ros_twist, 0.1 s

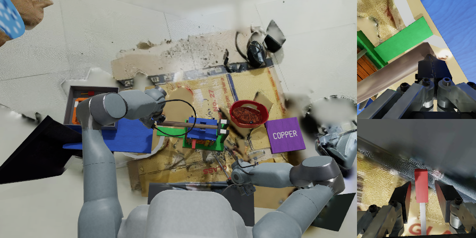R 248 -266 24, -2 -1 -100, -54 84 0, 31. L 517 143 168, 2 -1 -100, 54 84 0, 0. Camera 71 31 1518, 33 1 -95, 6 -100 1

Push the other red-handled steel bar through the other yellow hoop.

right_twist: {linear: {x: -0.004, y: 0.001, z: -0.025}, angular: {x: 0.00, y: 0.00, z: 0.00}}
right_gripper: {position: 0.028}
left_twist: {linear: {x: 0.000, y: 0.000, z: 0.000}, angular: {x: 0.00, y: 0.00, z: 0.00}}
left_gripper: {position: 0.000}
